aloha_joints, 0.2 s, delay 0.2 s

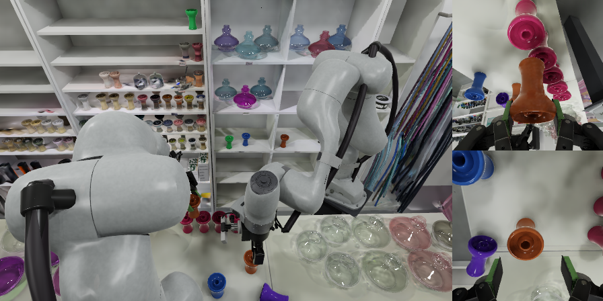R joints 67 17 21 -121 -10 136 48, 28 95 332, 2 -1 -100, 73 -68 2, 80. L joints 8 0 -44 -133 -30 112 -41, 280 139 400, -48 -21 -85, 37 -93 1, 54. Camera -206 473 1136, 53 -55 -65, -72 -69 0
[0.135, -0.007, -0.771, -2.326, -0.524, 1.958, -0.708, 0.62, 1.173, 0.302, 0.363, -2.115, -0.166, 2.368, 0.831, 0.91]

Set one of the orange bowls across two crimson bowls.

[0.130, 0.057, -0.772, -2.285, -0.477, 1.968, -0.756, 0.17, 1.174, 0.333, 0.364, -2.098, -0.170, 2.394, 0.835, 0.91]
